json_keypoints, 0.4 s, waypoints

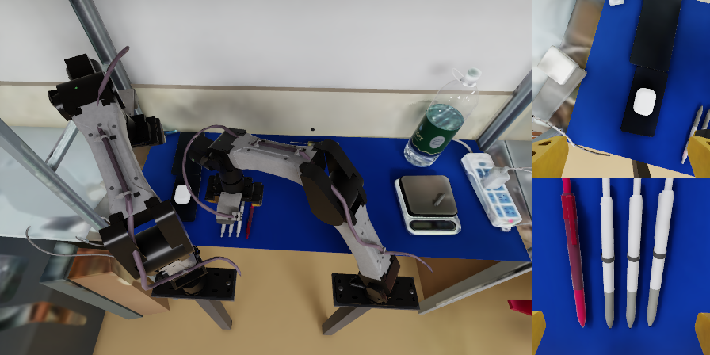R 210 140 70, 1 0 -100, 4 100 0, 94. L 241 353 278, 39 10 -91, 26 -97 0, 76. Camera -198 32 828, 54 3 -84, 5 -100 -1
{"right": {"points": [209.2, 139.2, 189.8, 207.9, 82.9, 69.5, 212.1, 196.6, 70.1]}, "left": {"points": [193.7, 341.2, 387.6, 253.3, 307.0, 278.2, 228.7, 399.7, 277.8]}}

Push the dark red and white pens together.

{"right": {"points": [208.2, 137.9, 172.7, 203.8, 79.6, 53.4, 210.3, 193.4, 52.0]}, "left": {"points": [193.7, 341.2, 387.7, 253.6, 306.5, 278.4, 228.8, 400.1, 278.0]}}
